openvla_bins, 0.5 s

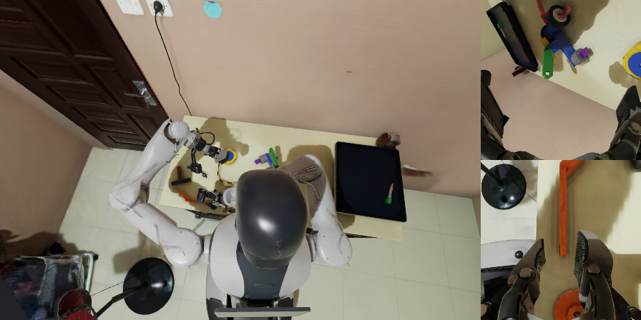R -170 209 1138, -70 21 68, 13 -91 41, 31. L -93 -8 1040, 68 48 55, -58 -11 81, 118. Camera 1227, -1 -34 -94

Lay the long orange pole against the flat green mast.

116 138 156 128 128 127 67 128 128 128 128 128 128 250
